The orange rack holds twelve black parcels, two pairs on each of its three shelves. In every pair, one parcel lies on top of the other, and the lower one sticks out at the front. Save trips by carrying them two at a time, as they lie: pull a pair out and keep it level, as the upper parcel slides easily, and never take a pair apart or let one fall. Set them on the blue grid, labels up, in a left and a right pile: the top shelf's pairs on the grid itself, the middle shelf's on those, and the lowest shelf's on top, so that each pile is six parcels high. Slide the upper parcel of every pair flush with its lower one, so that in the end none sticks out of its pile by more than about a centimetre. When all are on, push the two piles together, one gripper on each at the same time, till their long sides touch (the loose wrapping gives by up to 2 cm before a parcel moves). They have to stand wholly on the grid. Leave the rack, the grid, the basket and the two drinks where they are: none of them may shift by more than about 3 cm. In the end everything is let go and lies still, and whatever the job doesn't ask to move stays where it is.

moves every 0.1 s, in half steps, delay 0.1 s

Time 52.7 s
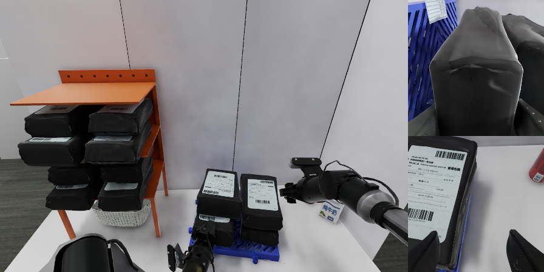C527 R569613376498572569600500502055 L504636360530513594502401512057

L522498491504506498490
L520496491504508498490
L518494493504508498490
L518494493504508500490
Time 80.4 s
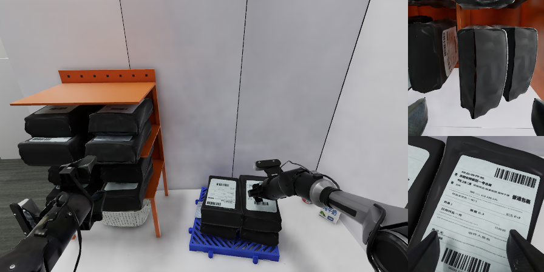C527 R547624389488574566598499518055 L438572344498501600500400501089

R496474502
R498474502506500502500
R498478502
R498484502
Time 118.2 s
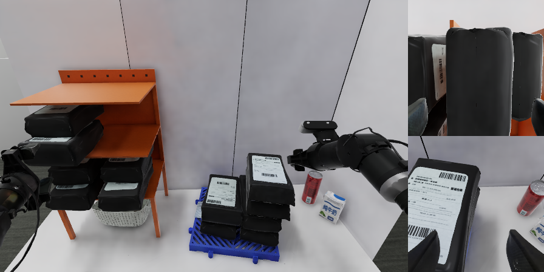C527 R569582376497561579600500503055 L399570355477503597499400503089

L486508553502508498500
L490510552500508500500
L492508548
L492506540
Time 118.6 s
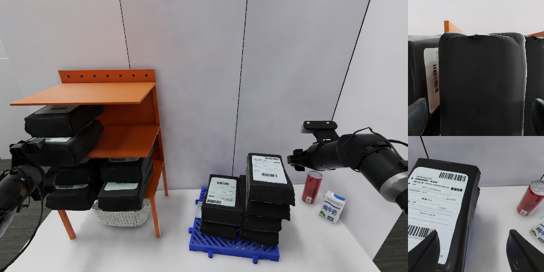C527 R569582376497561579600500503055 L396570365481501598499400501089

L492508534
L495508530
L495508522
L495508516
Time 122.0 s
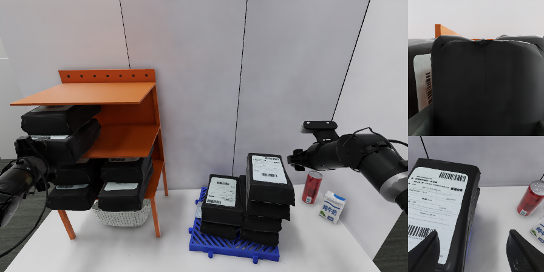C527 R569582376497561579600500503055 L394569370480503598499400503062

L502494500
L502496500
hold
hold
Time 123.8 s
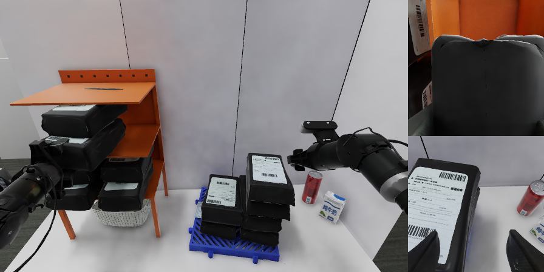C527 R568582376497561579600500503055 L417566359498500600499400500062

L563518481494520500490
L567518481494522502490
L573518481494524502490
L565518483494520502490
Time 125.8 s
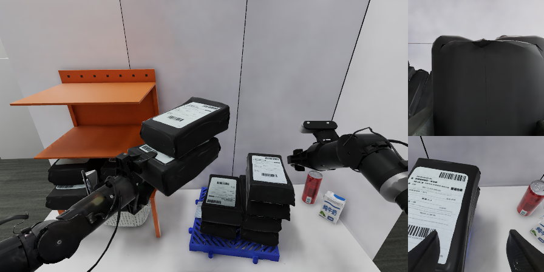C527 R568582376497561579600500503055 L471570351550500587499400501062

L542568536498484506490
L535564532498484506490
L535574532496480506490
L539578532496478506490
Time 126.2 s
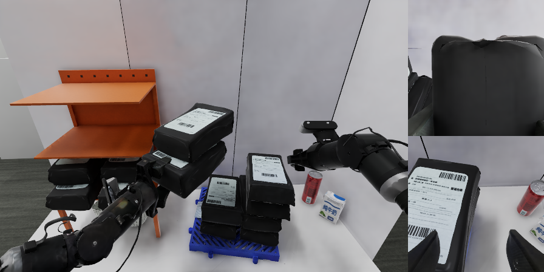C527 R568582376497561579600500503055 L478577356543500590498400501062

L539576532498478508490
L543576534498476506490
L547572532498474506490
L549570532500474506490
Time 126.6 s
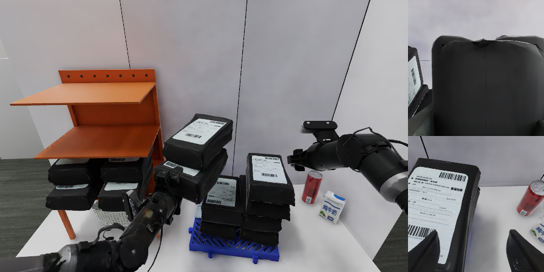C527 R568582376497561579600500503055 L484588361530501595498400502062

L553572528498476508490
L559572527498478508490
L563572525496478508490
L545554516498486508490
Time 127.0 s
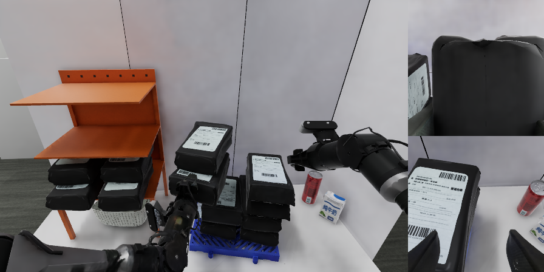C527 R568582376497561579600500503055 L492598366515502599498400502062

L545552512496490508490
L545548512496494508490
L551548512496494508490
L548546508494496508490
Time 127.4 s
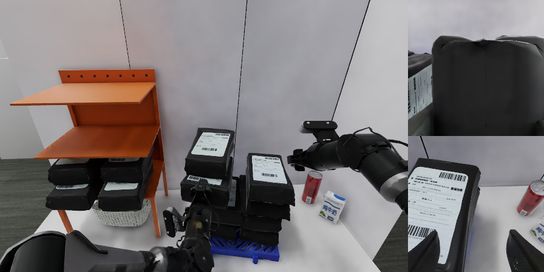C527 R568582376497561579600500503055 L499604369507503600498400503062

L536538506496498508490
L530532503496500508490
L526528503498500508490
L526526503498502508490
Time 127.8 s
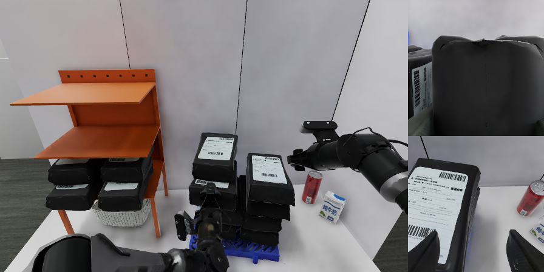C527 R568582376497561579600500503055 L504608370503506600498400506062

L526526503496502508490
L526528503496504508490
L526526501496504508490
L526528501498504508490
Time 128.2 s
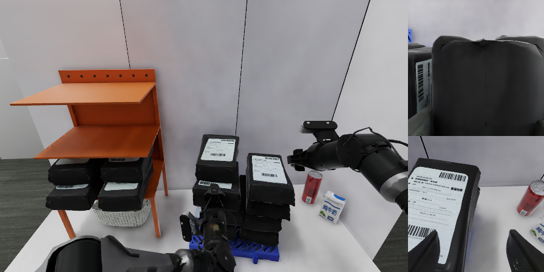C527 R568582376497561579600500503055 L507610371501507600498400507062

L522524499498504508490
L518522499498504508490
L512518499498506508490
L510516498500506508490
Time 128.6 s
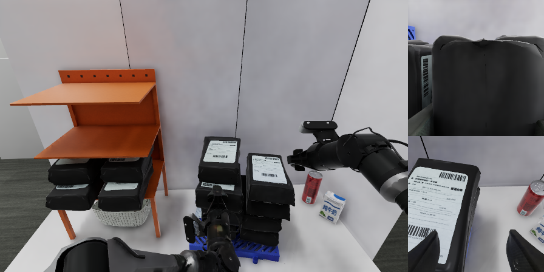C527 R568582376497561579600500503055 L508612371501508600497400508062

L510514498500506508490
L510514498500506508490
L510514498500506508490
L510512498500504506490
L508510498500504506490
L506506500
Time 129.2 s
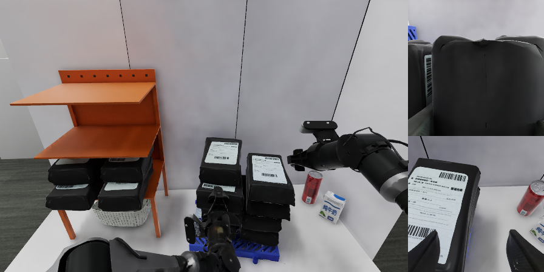C527 R568582376497561579600500503055 L509613371502508600500400508062

hold
hold
hold
hold
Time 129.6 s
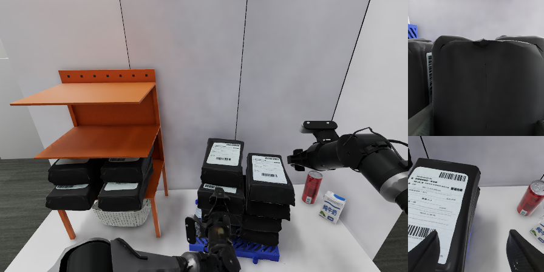C527 R568582376497561579600500503055 L509614371503508600502400508062

hold
L500508500
L500516500500498498490
L500522500
L500524498502496498490
L498520498504496498490
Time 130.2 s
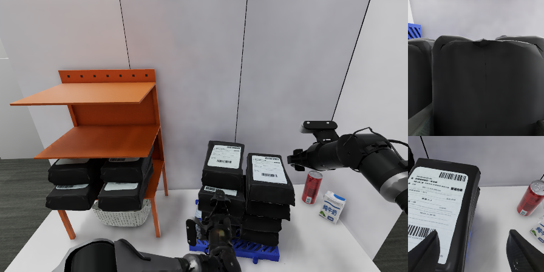C527 R568582376497561579600500503055 L510617371503509600502400509062

L496516498
L496514500502496498516
L494518500500498498516
L494522500498498500521
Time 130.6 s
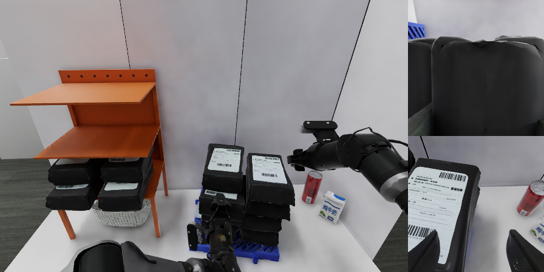C527 R568582376497561579600500503055 L510619371502506600501400506076

L496532500494498500509
L496534500494498502519
L496530500494498502516
L494526500494498502508
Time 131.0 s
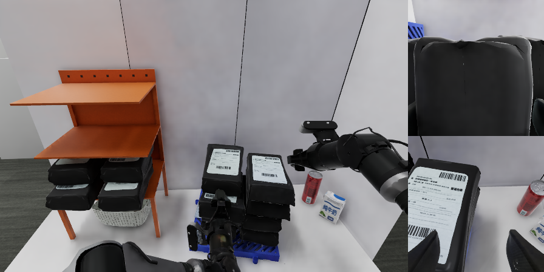C527 R568582376497561579600500503055 L510620371502506600501400506095

L496526500
L496524500
L496524500
L494522490492498500500
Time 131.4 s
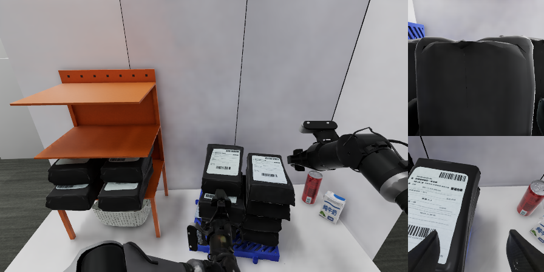C527 R568582376497561579600500503055 L510620371502506600502400506099

L495518480490498500500
L494514464492506500500
L496506454494514500500
L496496456498514498500
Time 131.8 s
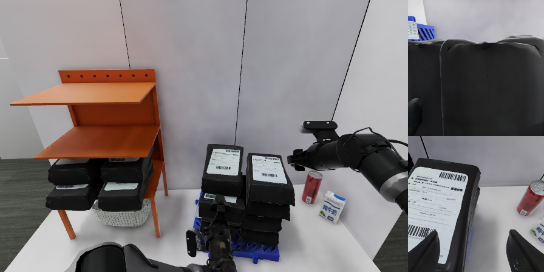C527 R568582376497561579600500503055 L509624368502510599503401510099

L502490464500516496500
L503490468500516496500
L503492474500514496500
L503492476500512498500
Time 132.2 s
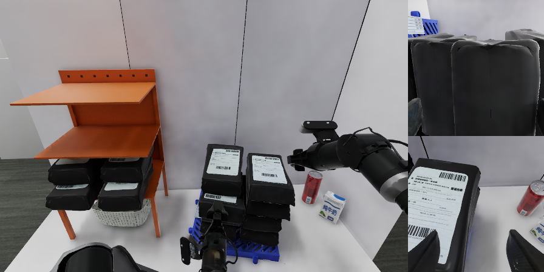C527 R568582376497561579600500503055 L508624361510510599503401510099

L505492478500510498500
L503492478500510498500
L503492478500510496500
L503494484500508498500
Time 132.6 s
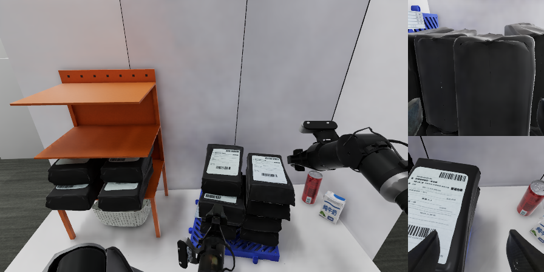C527 R568582376497561579600500503055 L508623359514510599504401509099

L502494490500506498500
L502492494
L502492496
L502492496
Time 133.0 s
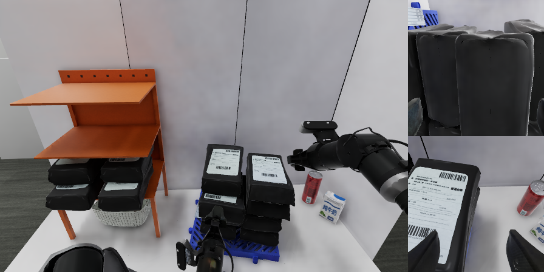C527 R568582376497561579600500503055 L508623357516509598504400509099

L502492496
L502494496
L502498498
hold
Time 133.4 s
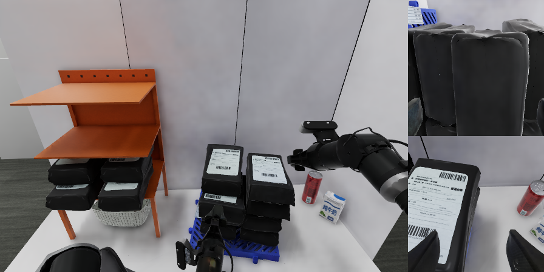C527 R568582376497561579600500503055 L508622357517509598503400509099

hold
hold
hold
L500500500508504544460
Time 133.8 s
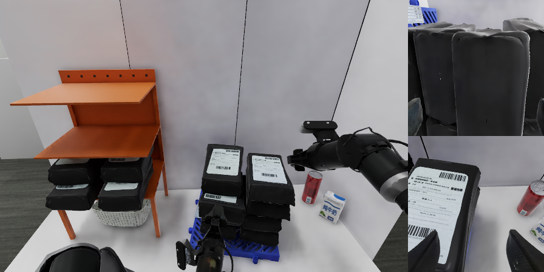C527 R568582376497561579600500503055 L508623357517510598503400509099

L500500500514508589460
L500500500520510623473
L500500500524510633492
R475500515500494498500 L500500500524510637500
